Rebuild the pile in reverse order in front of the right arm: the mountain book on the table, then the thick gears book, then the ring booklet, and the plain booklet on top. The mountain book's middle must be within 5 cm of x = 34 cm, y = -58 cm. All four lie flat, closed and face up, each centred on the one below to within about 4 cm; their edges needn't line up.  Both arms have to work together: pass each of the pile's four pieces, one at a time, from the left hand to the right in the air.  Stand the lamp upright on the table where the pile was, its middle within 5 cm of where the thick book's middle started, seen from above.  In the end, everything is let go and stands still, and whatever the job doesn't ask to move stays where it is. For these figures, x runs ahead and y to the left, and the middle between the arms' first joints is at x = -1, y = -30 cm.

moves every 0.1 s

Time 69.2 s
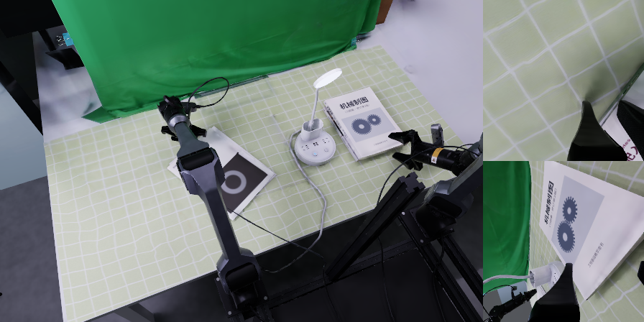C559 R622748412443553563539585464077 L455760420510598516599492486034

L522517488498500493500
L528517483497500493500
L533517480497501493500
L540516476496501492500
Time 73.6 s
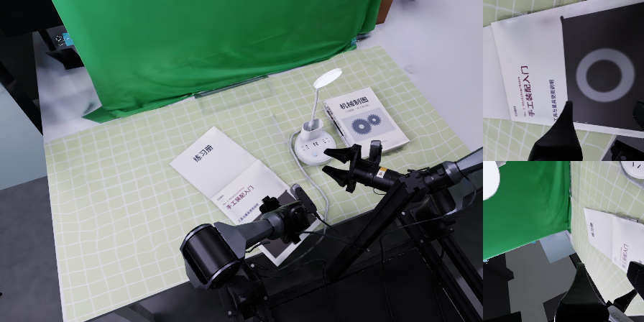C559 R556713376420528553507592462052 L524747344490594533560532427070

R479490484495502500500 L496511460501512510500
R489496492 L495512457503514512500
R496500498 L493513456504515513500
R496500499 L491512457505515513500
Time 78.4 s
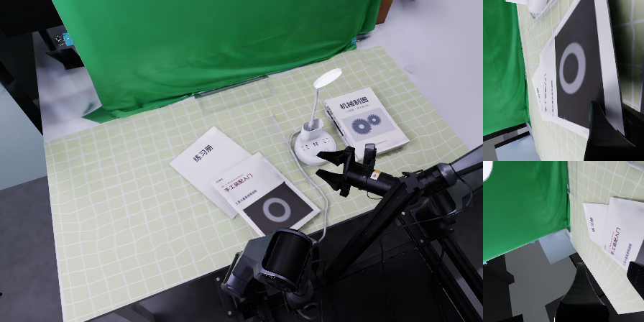C559 R551711372421530553506590458052 L524751337483554583513584448018

L467466543492499505483
L466466543496500507483
L467469540503500508487
L469474536506500509489
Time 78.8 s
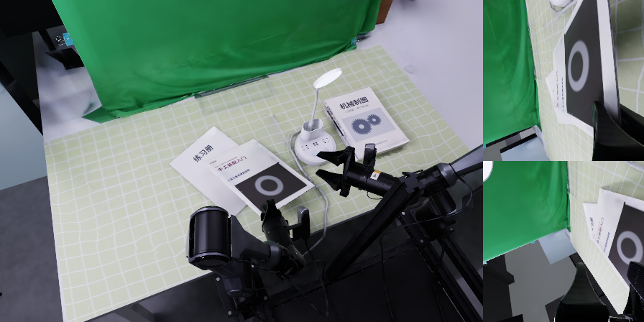C559 R551711372421530553506590458052 L516737353484552584511585449009

L472477533507500508492
L474480531507500507494
L478486527503500505500
L481488524500501504500
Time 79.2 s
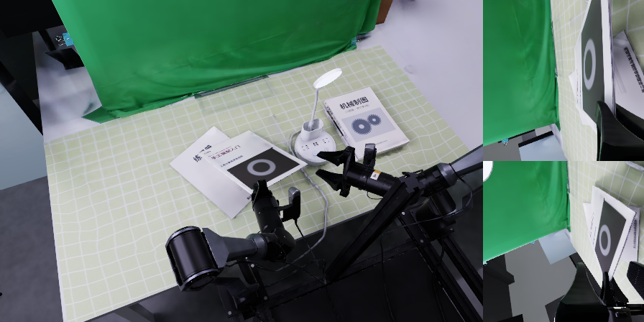C559 R551711372421530553506590458052 L510728364482543588508590457003

L489476514499501503500
L495460506502501503499
L497469501501500503499
L493489497499498503499
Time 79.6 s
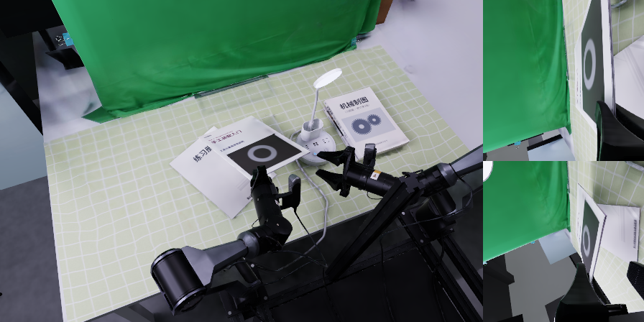C559 R551711372421530553506590458052 L510717368485540590505592460003

L492503496497497502499
L493506496497497501499
L494506496497497501499
L494505496497497501499
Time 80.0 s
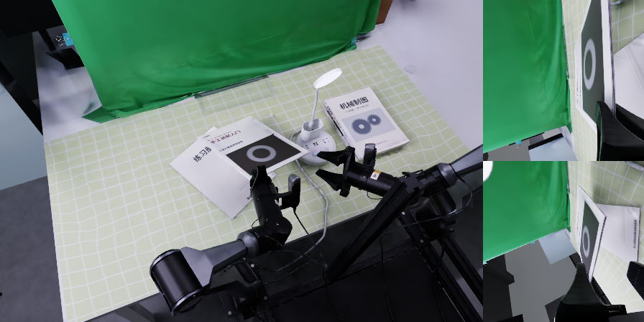C559 R551711372421530553506590458052 L510717368484540590505591460003

L494505497498497501499
L494505497498497501499
L494505497498498500499
L495505497498498500499
L495505497498498501499
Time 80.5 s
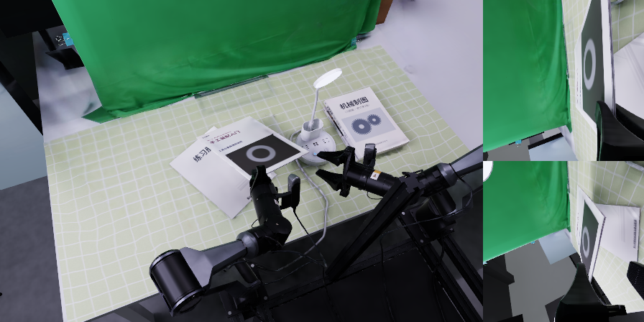C559 R551711372421530553506590458052 L509716368484540590505591460003

L495505497498498501499
L495505497498498501499
L495505497498498501499
R488507504 L495506497498498501499
R475514509 L495506497498498501499
R474513509 L495505497498498501499
R471512511501499502500 L495505497498498501499
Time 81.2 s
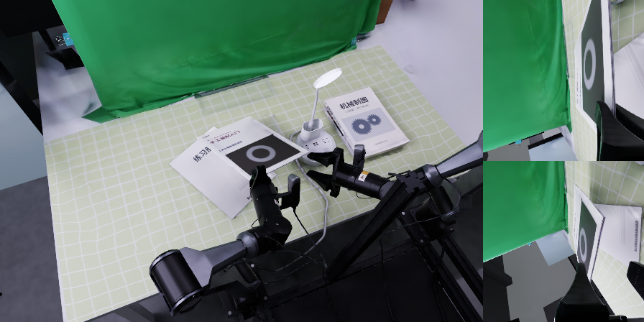C559 R545716374421531553507590458052 L509716368484540590505591460003

R468511514502499502500 L495505497498498501499
R472509513 L495505497498498501499
R471508514502499502500 L495505497498498501499
R468509518502500502500 L496504498
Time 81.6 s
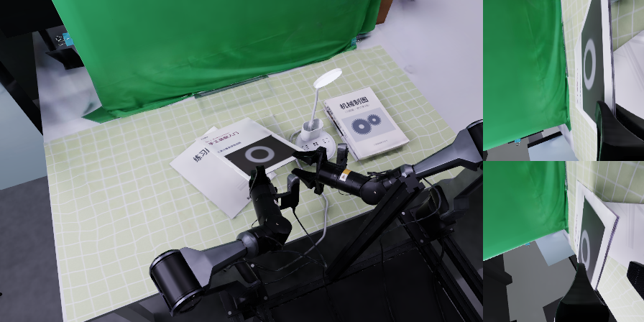C559 R535720379421530553507591459052 L509717367482541589505591459003

R474507515 L497504498
R476505515 L499502499
R477503516501500502500
R484501512501500502460
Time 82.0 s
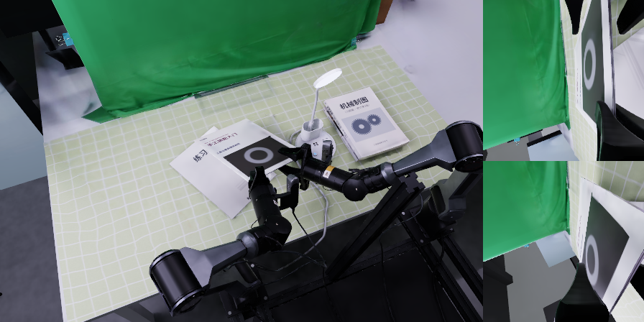C559 R527723383421529554506591460052 L508717367482542589505591459003

R492500507501500502460
R498498503500500501464
R500497503500500501483
R500497503
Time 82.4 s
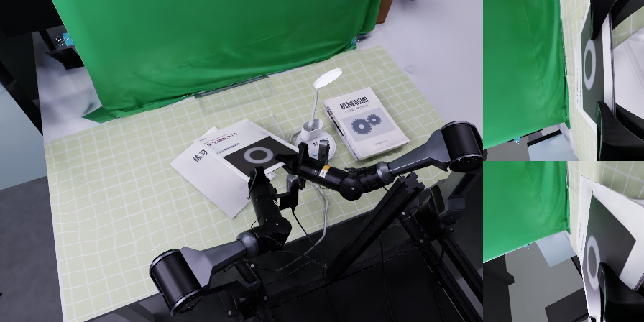C559 R525723384421529553505591459003 L508717367482542589505591459003

R500497503
R500497503
R500497503
R501497503
R501497503
R501497502
R501496502 L500502500500500500540
R501494502 L500503500500500500540
R501492503 L500504500500500500538
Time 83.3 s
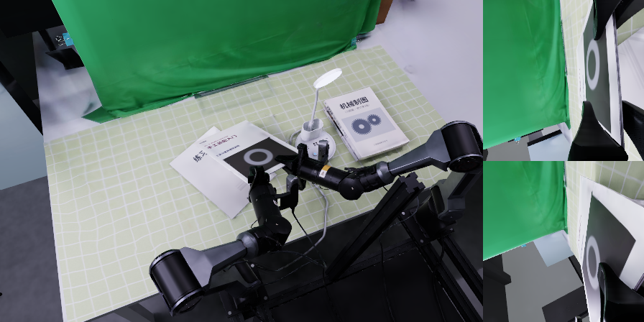C559 R525724383420531552508591459003 L508717367482541589505591459039

R501488504502501502498 L500505500500500500519
R511488512502502503498 L489502491497500499506
R520489519502502504498 L477498483494500498500
R526489522501502504498 L470497478491500499500
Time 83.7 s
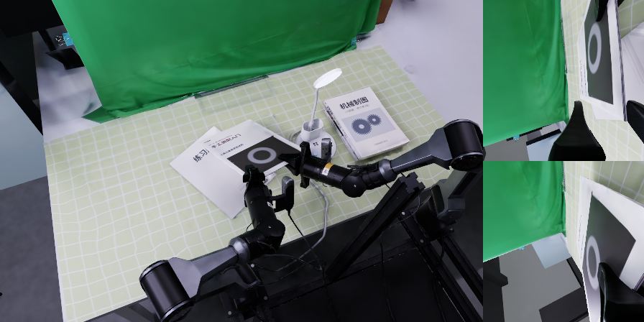C559 R529726387421532553510591459003 L503716364482543588506590457051

R519472515502500509498 L479502484492500500500
R510455508502499513498 L493503492495501499500
R505443504503499516498 L502502498498501498500
R503452503503500513498 L504500500
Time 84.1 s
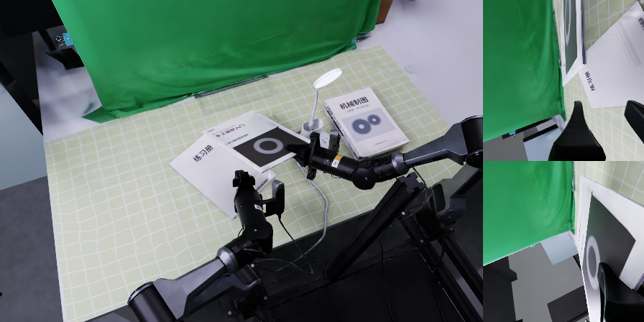C559 R532717389418525552503592460003 L499716361480547586505588453051

R504453502502499512498 L504500500
R506449502502499513498 L504500500500501497500
R506441501503499515498 L504500500500501497500
R505450502503499514498 L504500500
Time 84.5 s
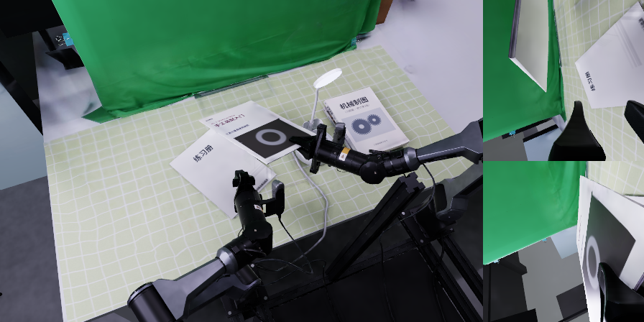C559 R533707389416518550496592460003 L499716361481547586505588453051

R506449502503499514498 L504500501
R509446501503498514498 L504501501
R511440500503498515498 L504500500
R509449500503499513498 L504500500
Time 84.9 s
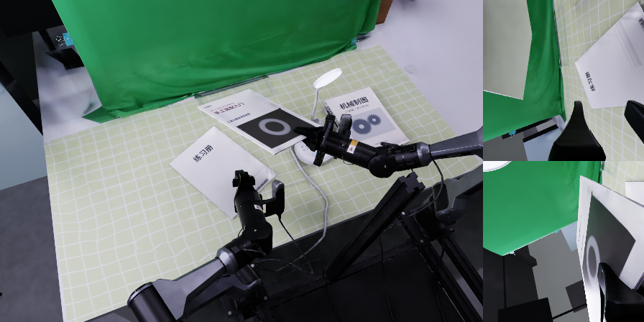C559 R535697388413511548490591461003 L499716361481547586506588453051

R511449500503499512498 L503500500
R514447500504498512498 L503500501
R517441499504498513498 L503500501
R513450500504499512498 L503500501
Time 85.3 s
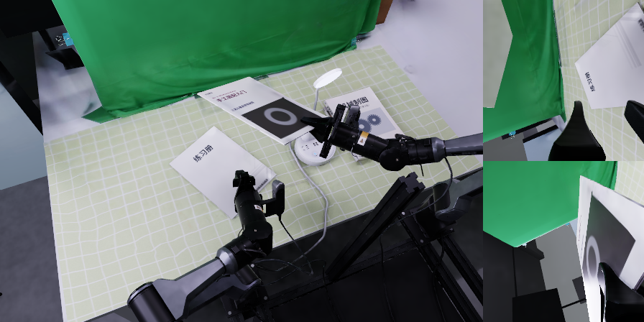C559 R538684388411502546483591462003 L499716361481547586505588453051

R516451500504499512498 L502502507496497496461
R521449501504499511498 L501504514492494494461
R525444501505499512498 L501506519489492493476
R520452501505499511498 L503507515492496495494
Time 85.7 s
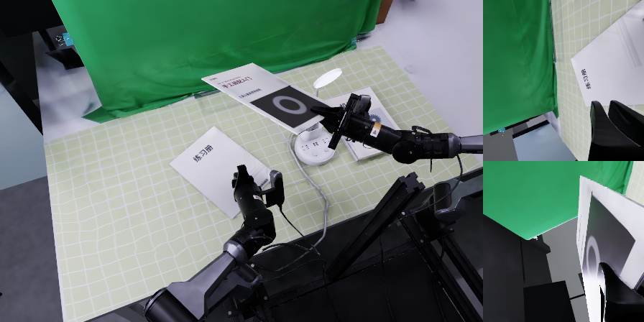C559 R542675388410497544479591464003 L498716364477553582513585449014

R524455504505501510498 L502509516492496495500
R529457507506502508498 L500511519490494494500
R535453510507503508498 L498511523488492493500
R528460507506503508498 L500509517492495494500
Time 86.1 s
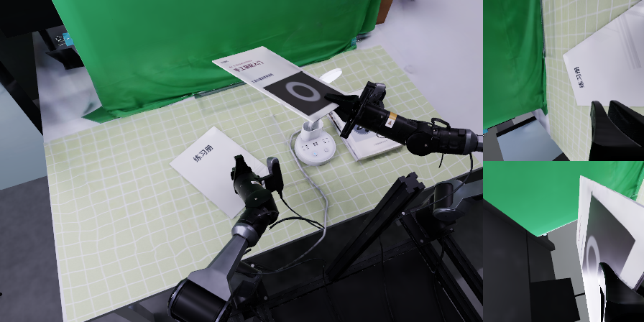C559 R549665391411490544475591468003 L496719370473563573523578441013

R530467511506505507498 L498510517492495494500
R535473517506508506498 L496512519491494493500
R541475523507511506498 L494513523490492492500
R532479515506508505498 L497510518493495494500
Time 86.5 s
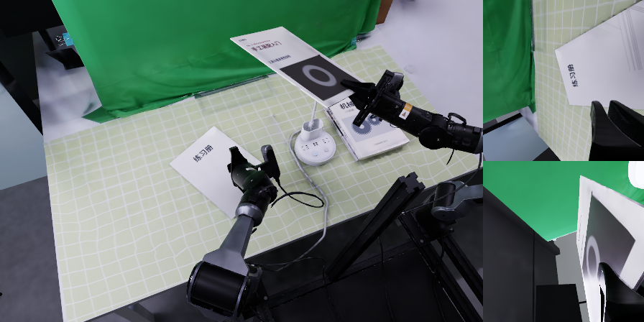C559 R559660397415487551471592476003 L494722375471572563532570436013

R532485516505509504498 L495511518493495494500
R535490519506511504498 L492512520492493493500
R540493523506513504498 L490513524491492492500
R531490515506509504498 L494511518493494493500
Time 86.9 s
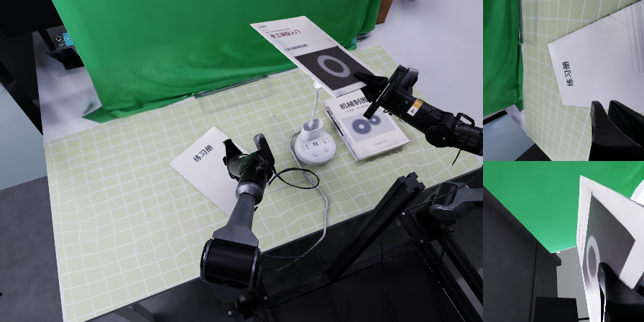C559 R568662405421487560470594482003 L491726380470579553541561432013

R532489514507510505498 L493511518493494493500
R535490515508511505498 L490513519492493493500
R541493519509514504498 L487515521490491492500
R531490512508510505498 L490513514492493494500
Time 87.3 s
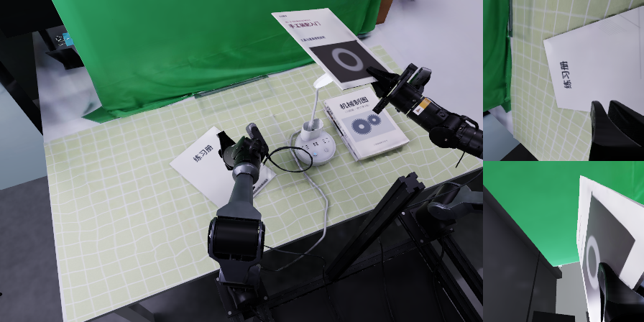C559 R578665412429486569470595489003 L488729386472585544550552431013

R531492510508510504498 L489513514491493494500
R535494510509511504498 L486514516490492493500
R541497513510513503498 L484516519489491492500
R530493507509509504498 L489513513492494493500
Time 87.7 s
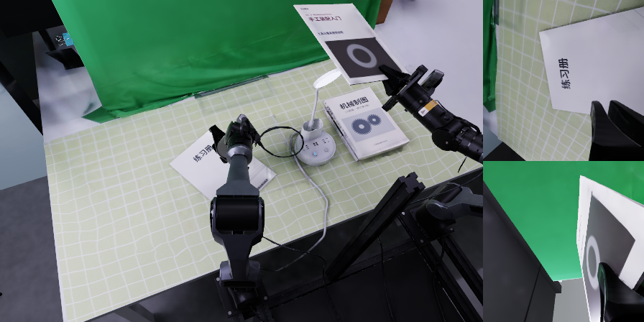C559 R587668417438485577471596496003 L484732391474590534558543430013

R529494504510508502498 L488513513492494493500
R532497504511509501498 L485514515491493492500
R538501505511511500498 L484515519490491491500
R527497501510508501498 L488513513492493493500
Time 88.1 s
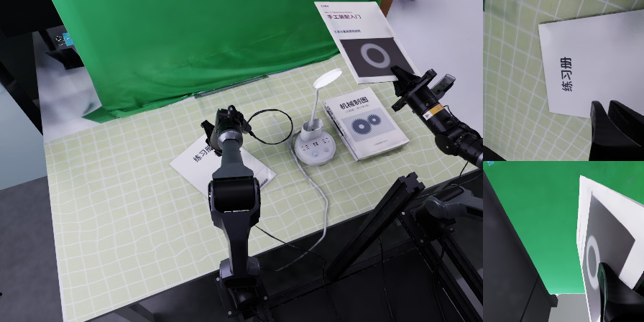C559 R599674422448483584476597505003 L479735397479595523567531432013

R525499499509507500498 L487513512492493493500
R527504498510507498498 L485514514491493493500
R531510499510509496498 L483515517490492491500
R520503496509505498498 L487513511492494493500
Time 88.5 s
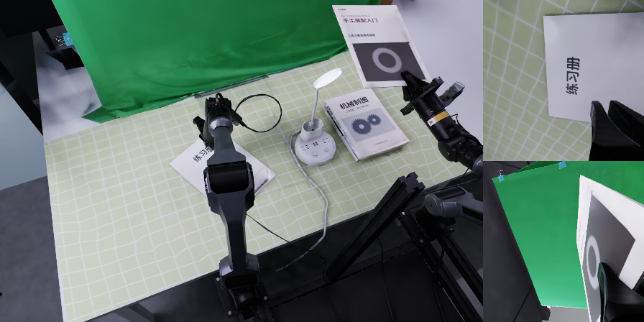C559 R608681424456482588482598511003 L475739402484598512574520435013

R516507496507503497498 L493509505495496496500
R516514497505503495498 L497505501498498498500
R518523497504503493498 L499504501
R511515497503501495498 L499504501
